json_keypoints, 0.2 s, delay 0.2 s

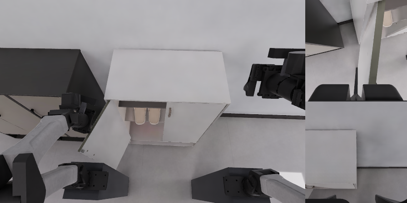R 298 -304 211, 74 0 -68, 0 -100 0, 73. L 207 350 -34, 33 -6 -94, -25 -97 -2, 0. Camera -33 37 736, 46 3 -89, 4 -100 -1
{"right": {"points": [210.0, -304.1, 292.4, 298.5, -257.8, 211.1, 298.2, -351.0, 211.2]}, "left": {"points": [167.6, 357.1, 79.6, 204.3, 339.9, -33.8, 209.3, 359.2, -33.3]}}

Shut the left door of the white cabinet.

{"right": {"points": [209.9, -304.1, 292.3, 298.3, -257.5, 211.0, 298.0, -351.4, 211.1]}, "left": {"points": [146.1, 304.2, 70.7, 190.1, 276.9, -38.0, 197.1, 295.6, -38.0]}}
